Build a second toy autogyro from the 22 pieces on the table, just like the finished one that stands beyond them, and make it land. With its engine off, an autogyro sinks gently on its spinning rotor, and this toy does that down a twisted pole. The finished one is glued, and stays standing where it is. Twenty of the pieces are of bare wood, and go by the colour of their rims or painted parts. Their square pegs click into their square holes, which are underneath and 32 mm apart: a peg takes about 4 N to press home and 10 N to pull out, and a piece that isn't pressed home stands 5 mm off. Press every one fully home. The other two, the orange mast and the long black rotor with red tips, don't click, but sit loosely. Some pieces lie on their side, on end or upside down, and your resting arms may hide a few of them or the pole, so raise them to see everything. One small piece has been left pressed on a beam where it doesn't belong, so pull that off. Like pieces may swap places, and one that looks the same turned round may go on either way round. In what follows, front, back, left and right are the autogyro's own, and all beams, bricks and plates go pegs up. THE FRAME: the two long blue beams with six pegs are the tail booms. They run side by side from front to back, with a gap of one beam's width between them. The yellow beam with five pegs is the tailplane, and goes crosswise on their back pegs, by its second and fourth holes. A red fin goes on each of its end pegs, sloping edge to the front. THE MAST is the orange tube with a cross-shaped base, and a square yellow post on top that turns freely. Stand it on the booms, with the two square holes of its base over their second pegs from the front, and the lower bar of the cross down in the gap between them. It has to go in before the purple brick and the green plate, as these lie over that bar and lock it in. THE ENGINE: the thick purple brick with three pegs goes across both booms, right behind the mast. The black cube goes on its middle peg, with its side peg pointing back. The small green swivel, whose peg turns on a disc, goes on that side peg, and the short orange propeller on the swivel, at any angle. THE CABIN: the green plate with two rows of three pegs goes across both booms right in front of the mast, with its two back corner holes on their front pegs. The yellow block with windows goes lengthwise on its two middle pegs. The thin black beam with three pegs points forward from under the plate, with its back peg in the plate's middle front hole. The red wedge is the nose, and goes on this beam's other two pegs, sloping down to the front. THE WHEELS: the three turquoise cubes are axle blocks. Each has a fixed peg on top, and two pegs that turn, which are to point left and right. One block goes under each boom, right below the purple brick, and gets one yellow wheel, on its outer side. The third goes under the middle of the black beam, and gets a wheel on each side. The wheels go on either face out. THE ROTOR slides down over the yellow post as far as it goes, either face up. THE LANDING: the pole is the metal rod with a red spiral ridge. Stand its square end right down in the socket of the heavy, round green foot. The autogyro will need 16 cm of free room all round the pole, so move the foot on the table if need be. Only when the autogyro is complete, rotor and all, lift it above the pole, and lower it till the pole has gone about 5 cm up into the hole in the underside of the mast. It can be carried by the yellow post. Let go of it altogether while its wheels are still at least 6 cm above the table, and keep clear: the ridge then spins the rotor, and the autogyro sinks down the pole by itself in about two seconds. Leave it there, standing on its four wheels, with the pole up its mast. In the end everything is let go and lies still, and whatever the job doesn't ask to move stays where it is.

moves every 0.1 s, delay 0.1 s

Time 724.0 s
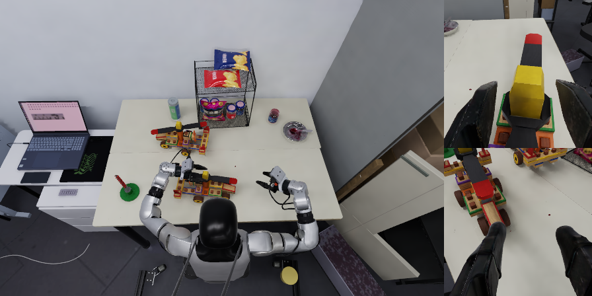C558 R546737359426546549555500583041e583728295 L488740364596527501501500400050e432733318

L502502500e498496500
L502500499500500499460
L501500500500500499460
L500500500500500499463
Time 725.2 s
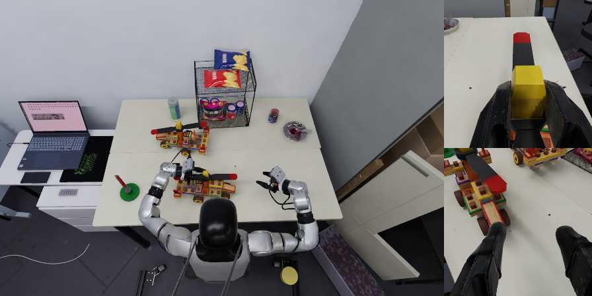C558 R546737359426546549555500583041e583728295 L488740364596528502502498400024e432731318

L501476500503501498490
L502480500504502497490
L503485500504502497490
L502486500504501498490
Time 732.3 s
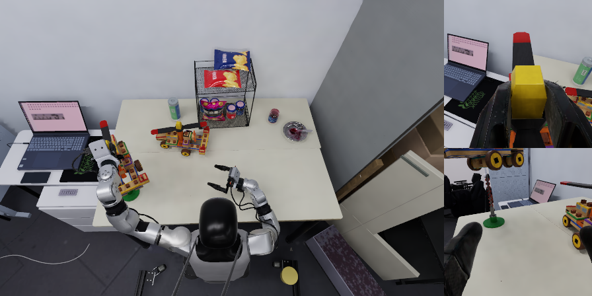C558 R491741364404493527527504596082e556754311 L395685367461527588591498541025e423701300

R465501497505492507500 L481503492498488502490
R470500496504493507500 L483503493498489502490
R475499496504494505500 L486503494498491502490
R482498495503496504500 L490503497499494502490
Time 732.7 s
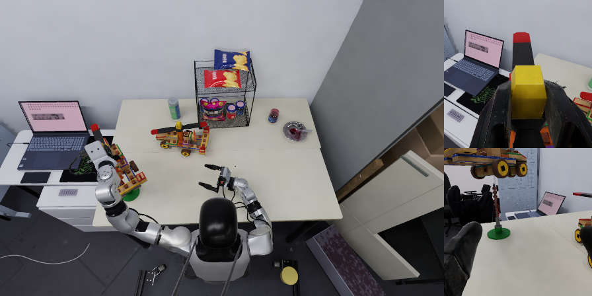C558 R481743365404484521521503598082e548755314 L390685365451527583586498551025e423701300

R484496494503496503500 L491504498498495502490
R484495494503495503500 L491504498498495502490
R483495494503495503500 L489502496499494502490
R483495494503495503500 L489503497498494503490
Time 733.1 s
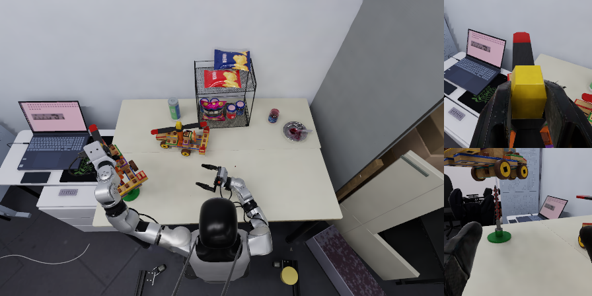C558 R478744365404481519519502598082e545755315 L390685364450527582585497553025e423701300

R484496493502495503500 L490503497498494503490
R485495493502496503500 L490502497498495503490
R488495493502496502500 L490502497498494503490e500498495
R490494493503496501500 L489502497498494502490e499498495
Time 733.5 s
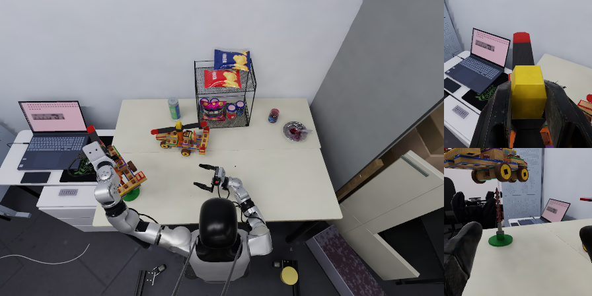C558 R475744365404478518518502598082e542755316 L389685363448527581584497555025e423701300

R491493493503496501500 L490504498498494502490
R491493492502497501500 L491506499497495502490
R491493492502497501500 L493505499498496503490
R491493491502496501500 L493504499498496503490
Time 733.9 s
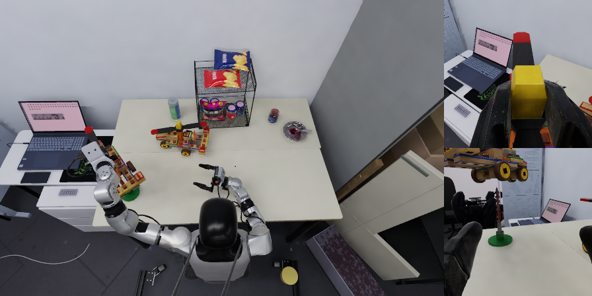C558 R475744365404478517517501598082e542755316 L388685363446527580582497557025e423700299

R494495494501497501500 L494503500498497503490
R497497497 L495501500498497503490
R498498498 L495502500499498503490
R499498499 L495502499499498502490
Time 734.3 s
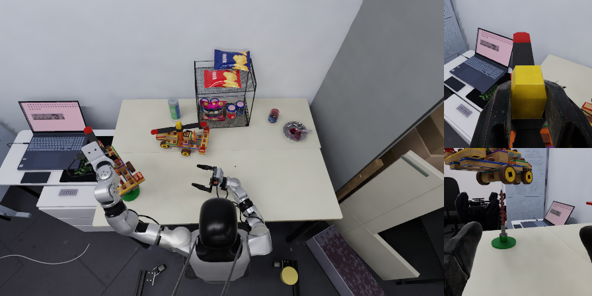C558 R473743364404477515515500599082e541755316 L387686363445527579582498558025e423700299

R499498499 L498501499
hold
hold
hold
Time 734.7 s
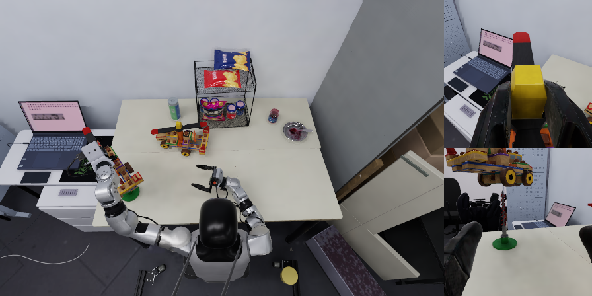C558 R473742363404477514515500599082e541755316 L386686363443527578581500559025e423701299

hold
Le502506514
Le504509524
L497499497
L494496492501497500490
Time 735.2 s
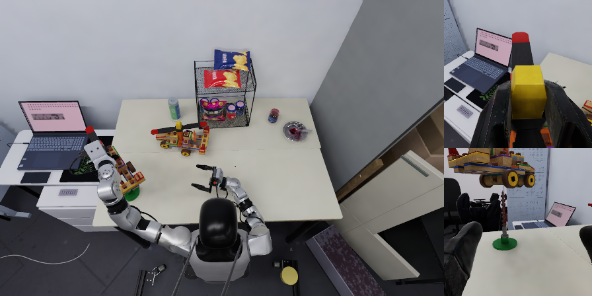C558 R473742363404477514515500599082e541755316 L388686364446527580583499556024e424702303

L494502495499496500490
L502510505496500499490
L508511510496504499490
L506508507497503499490
